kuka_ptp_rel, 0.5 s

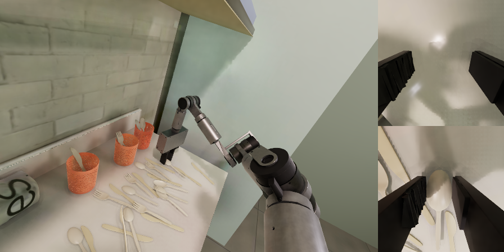R joints 155 -29 -91 -63 56 114 -1, 647 -570 20, -1 0 -100, 7 -100 0, 32. L joints 7 106 -132 -113 86 147 -23, 409 448 41, -27 3 -96, 96 -5 -27, 72. Base. Head -50 36. Camera 239 -31 575, 49 -75 -46, -70 -64 30

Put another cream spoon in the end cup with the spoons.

R: PTP_REL {A1 1.56, A2 -0.02, A3 2.58, A4 -0.65, A5 -2.19, A6 3.21, A7 -0.72}
R: GRIP(28.9)
L: GRIP(71.0)
